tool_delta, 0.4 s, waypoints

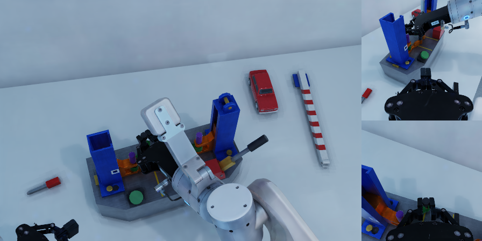R -61 613 359, -53 42 74, 79 -7 61, 11. L -162 574 183, 67 27 69, 71 -1 -70, 0. Camera 731, 0 84 55, 100 0 0

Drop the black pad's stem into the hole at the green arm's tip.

R496504507500502509489 L500500500500500500500
